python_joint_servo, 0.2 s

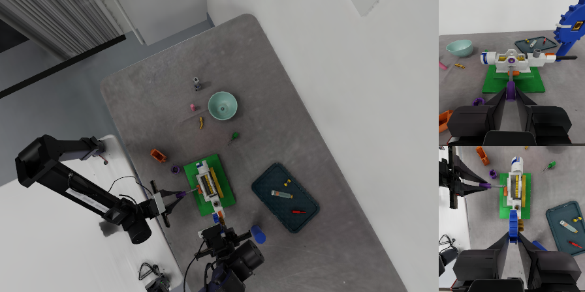R joints 10 99 102 -85 -21 -71, 324 -190 207, 2 32 -95, 99 -12 -2, 16. L joints -75 101 60 -17 -52 -52, 237 -31 106, 84 -9 -53, -12 -99 -2, 17. Camera 413 -17 936, 5 10 -99, 88 -47 0
right.servo_j([0.173, 1.730, 1.777, -1.485, -0.361, -1.241])
right.gripper.move(0.016)
left.servo_j([-1.311, 1.765, 1.044, -0.292, -0.916, -0.903])
left.gripper.move(0.017)

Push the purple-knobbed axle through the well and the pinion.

right.gripper.move(0.000)
left.servo_j([-1.310, 1.759, 1.048, -0.275, -0.925, -0.908])
left.gripper.move(0.000)
